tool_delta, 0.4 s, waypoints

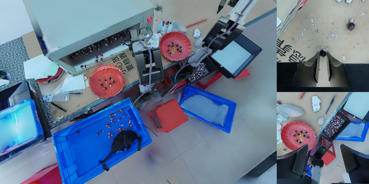R 492 482 583, 18 88 43, 92 0 -39, 87. L 6 750 481, 15 86 48, 96 -2 -27, 17. Camera 798, 0 97 26, 100 0 0

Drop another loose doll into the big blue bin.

R500500500 L423486388507497482485
